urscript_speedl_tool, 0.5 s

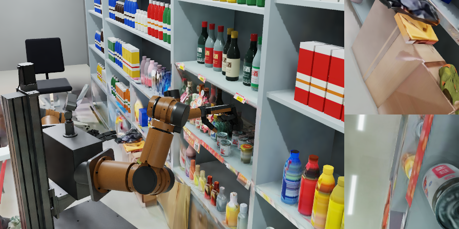R 267 788 1929, 16 99 -3, -97 17 15, 72, tips -96 -70 152, -118 -144 156, -94 -163 153, -37 -90 42, -19 -109 34. L -473 1172 2530, 58 60 55, 45 -80 40, 151, tips -94 46 167, -183 208 115, -160 232 111, -37 91 43, -19 109 35. Base. Head -30 19. Camera 893, 0 34 94, 100 0 0

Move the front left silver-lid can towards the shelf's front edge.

speedl(in_tool([-0.001, 0.008, 0.023, 0.00, -0.01, 0.00]), a=5) # right
rq_move(133) # right
set_thumb([0.000, 0.000, 0.000]) # right
set_index([0.000, 0.000, 0.000]) # right
set_middle([0.000, 0.000, 0.000]) # right
set_ring([0.000, 0.000, 0.000]) # right
set_little([0.000, 0.000, 0.000]) # right
speedl(in_tool([0.000, 0.000, 0.000, 0.00, 0.00, 0.00]), a=5) # left
rq_move(0) # left
set_thumb([0.000, 0.000, 0.000]) # left
set_index([0.000, 0.000, 0.000]) # left
set_middle([0.000, 0.000, 0.000]) # left
set_ring([0.000, 0.000, 0.000]) # left
set_little([0.000, 0.000, 0.000]) # left
set_base([0.000, 0.000, 0.000])
set_head([0.00, 0.00])
